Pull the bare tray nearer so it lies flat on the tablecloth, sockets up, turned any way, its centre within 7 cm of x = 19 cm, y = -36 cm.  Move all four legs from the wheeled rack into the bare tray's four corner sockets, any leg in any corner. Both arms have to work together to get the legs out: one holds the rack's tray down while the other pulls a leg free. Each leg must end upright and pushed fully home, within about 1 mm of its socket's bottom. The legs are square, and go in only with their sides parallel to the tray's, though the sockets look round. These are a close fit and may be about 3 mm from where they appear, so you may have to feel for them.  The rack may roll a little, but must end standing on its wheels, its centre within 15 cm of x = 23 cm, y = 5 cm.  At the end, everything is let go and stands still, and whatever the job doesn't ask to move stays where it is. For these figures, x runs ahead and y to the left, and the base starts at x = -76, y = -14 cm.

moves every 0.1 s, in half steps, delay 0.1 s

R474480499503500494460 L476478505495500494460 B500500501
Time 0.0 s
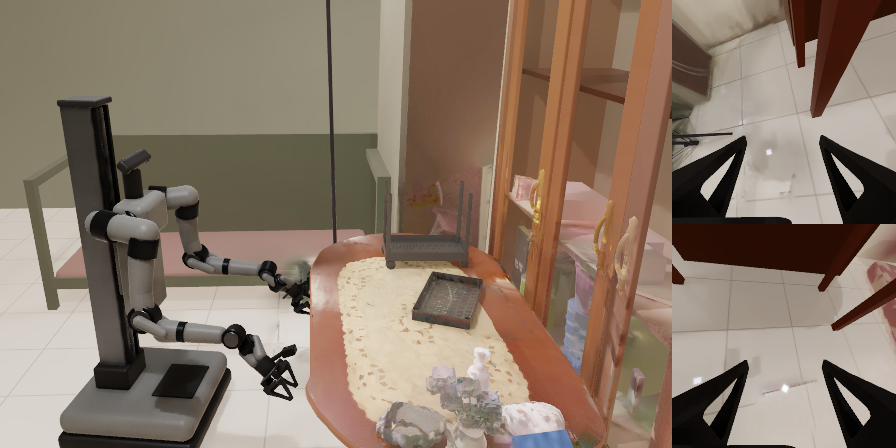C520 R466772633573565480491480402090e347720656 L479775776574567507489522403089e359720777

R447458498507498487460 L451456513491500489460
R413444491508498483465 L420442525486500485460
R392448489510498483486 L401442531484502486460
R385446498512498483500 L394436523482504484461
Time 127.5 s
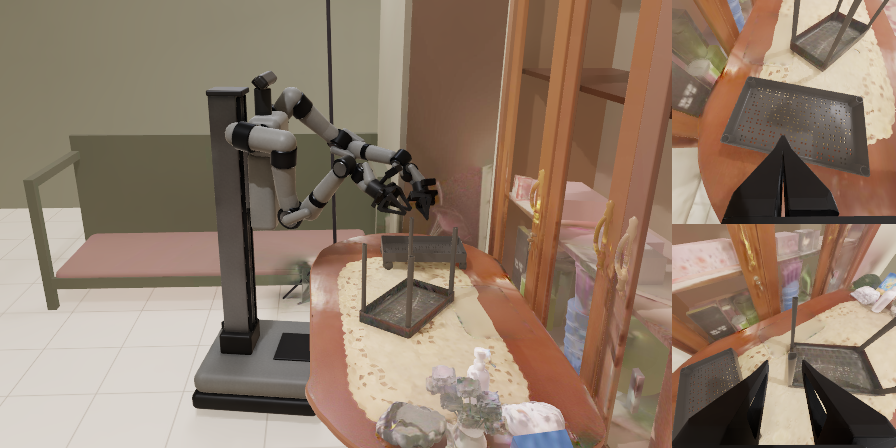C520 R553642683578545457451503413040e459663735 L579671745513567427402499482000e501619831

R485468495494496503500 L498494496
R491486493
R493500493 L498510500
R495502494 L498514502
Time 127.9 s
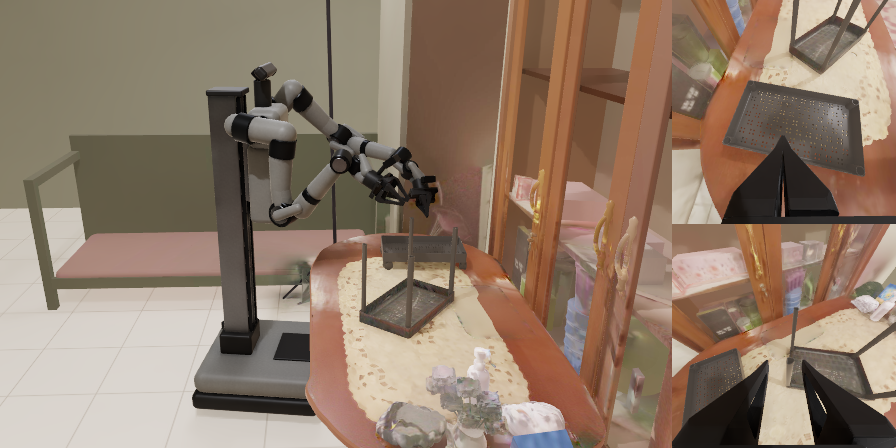C520 R552635683580544459454501411040e454657724 L578669744513567427402499482000e501615830

R495504494 L500512500
R495504494 L500508500
R496502496
hold
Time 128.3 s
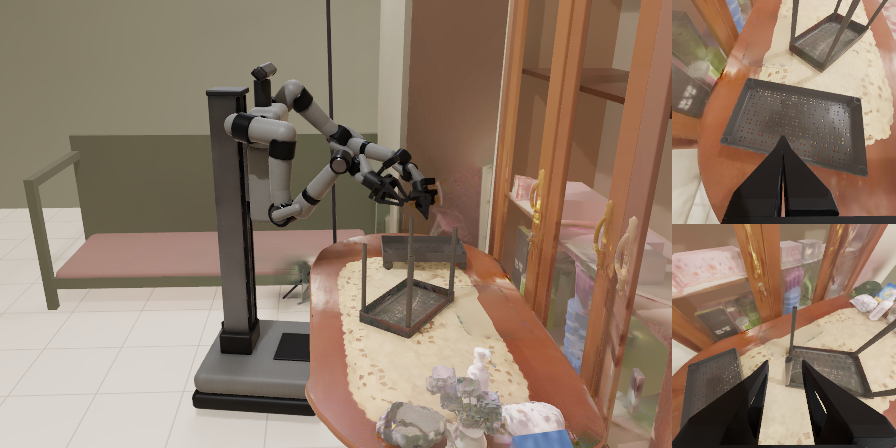C520 R551636683579544458453501412040e453657724 L578670744513567427402499482000e501615829

hold
hold
hold
hold
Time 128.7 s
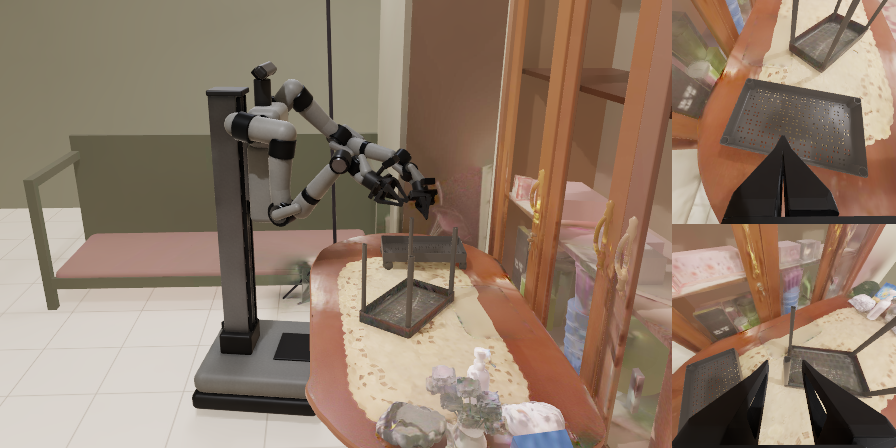C520 R551636682579544458453500412040e453657725 L578670744513567427402499482000e501615829

hold
hold
hold
hold
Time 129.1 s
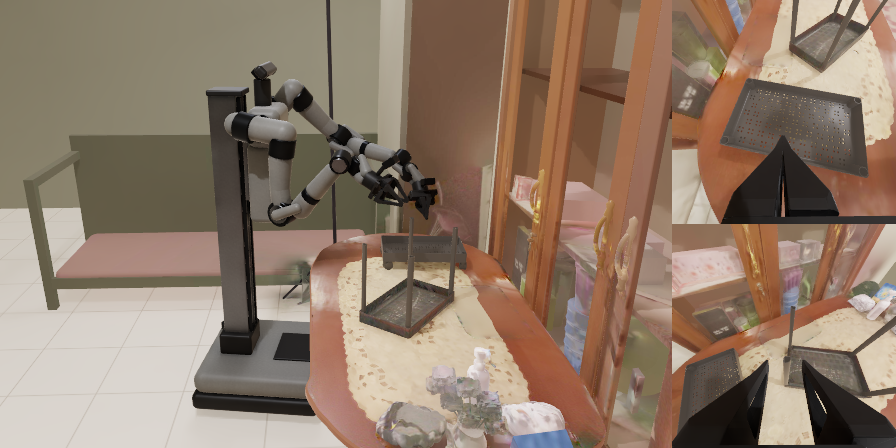C520 R551636682579544458453500412040e453657725 L578671744513567427402499482000e501615829

hold
hold
hold
hold
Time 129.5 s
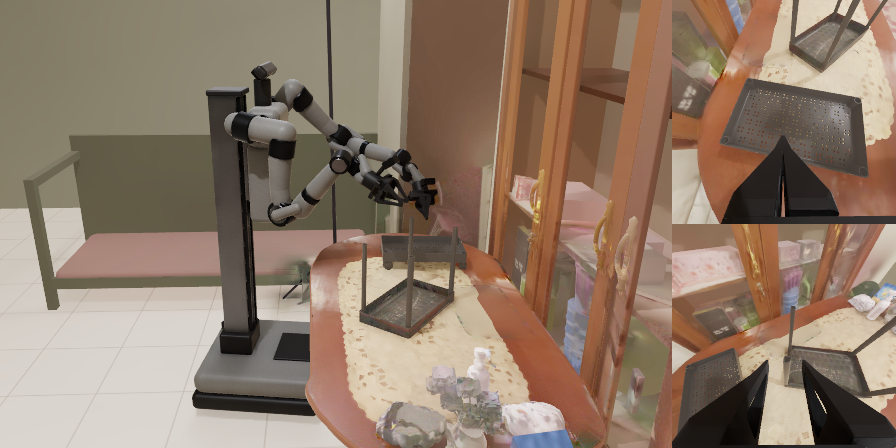C520 R551636682579544458453500412040e453657725 L578671744513567427402499482000e501615829

hold
hold
hold
hold
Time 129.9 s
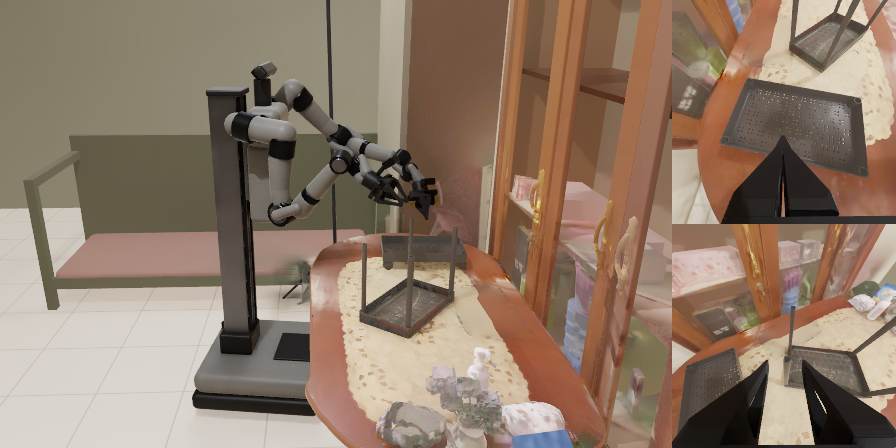C520 R551636682579544458453500412040e453657725 L578671744513567427402499482000e501615829

done
